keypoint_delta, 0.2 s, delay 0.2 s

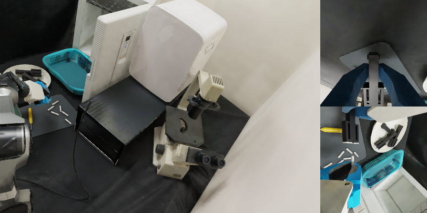R -206 764 696, 13 76 64, -49 -51 70, 6. L -330 831 656, 50 85 -17, -13 27 96, 15. Camera 879, 25 67 70, 94 -35 0

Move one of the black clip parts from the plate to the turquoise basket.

R479504499492498504494503497 L501497499504497496503500505
